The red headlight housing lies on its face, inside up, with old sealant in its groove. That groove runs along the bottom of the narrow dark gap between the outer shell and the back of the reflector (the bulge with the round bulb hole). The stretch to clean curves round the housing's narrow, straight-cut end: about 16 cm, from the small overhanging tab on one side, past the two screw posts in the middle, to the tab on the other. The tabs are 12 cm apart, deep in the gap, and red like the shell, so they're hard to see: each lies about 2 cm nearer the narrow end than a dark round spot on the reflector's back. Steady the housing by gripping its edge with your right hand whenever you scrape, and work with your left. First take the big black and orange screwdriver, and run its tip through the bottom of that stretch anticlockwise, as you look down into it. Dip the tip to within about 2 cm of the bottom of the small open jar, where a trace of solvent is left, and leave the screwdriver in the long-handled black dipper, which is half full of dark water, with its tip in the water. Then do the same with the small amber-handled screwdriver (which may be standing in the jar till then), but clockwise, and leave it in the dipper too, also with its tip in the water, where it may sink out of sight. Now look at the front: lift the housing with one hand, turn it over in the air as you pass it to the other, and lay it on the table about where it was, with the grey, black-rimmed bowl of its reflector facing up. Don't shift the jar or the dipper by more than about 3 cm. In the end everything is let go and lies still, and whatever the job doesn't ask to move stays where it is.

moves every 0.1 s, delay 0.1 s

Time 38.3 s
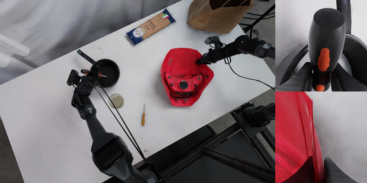C579 R579708330447585499579550535008 L448702314502576565550443565019

L508497504
L507497503501502502490
L506497503501502502490
L505497502
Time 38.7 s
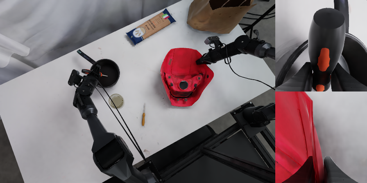C579 R579708330447585499579550535008 L448702314502576565550443565019

L505497502
L505497502
L505498502
L504498502
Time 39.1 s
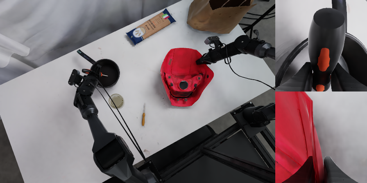C579 R579708330447585499579550535008 L449701314501575566551443564019

L503499501
L503499501
L502499501
L502499500
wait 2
L501500500500500499515
L501500500500500499515
